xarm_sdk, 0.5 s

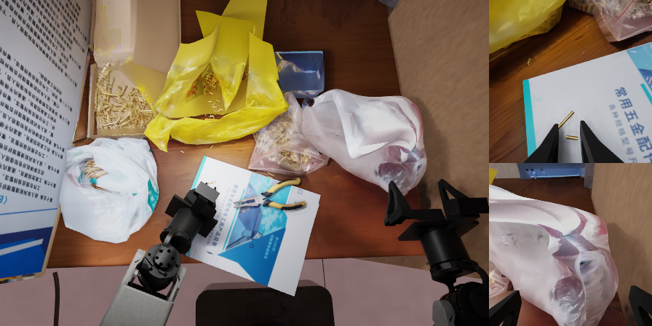R 439 -256 145, 93 -1 -37, -1 -100 0, 89. L 470 144 15, 73 -36 -58, -54 -82 -18, 18. Camera 356 71 694, 25 -2 -97, -4 -100 1
right.set_servo_cartesian([439.1, -255.6, 145.3, 179.5, -68.3, -0.3])
right.set_gripper_position(840)
left.set_servo_cartesian([470.4, 144.2, 15.4, -162.5, -52.5, -47.6])
left.set_gripper_position(174)

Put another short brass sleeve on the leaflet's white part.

right.set_servo_cartesian([439.1, -255.6, 145.2, 179.5, -68.3, -0.3])
left.set_servo_cartesian([478.0, 151.6, 28.4, -162.1, -53.1, -45.5])
left.set_gripper_position(180)
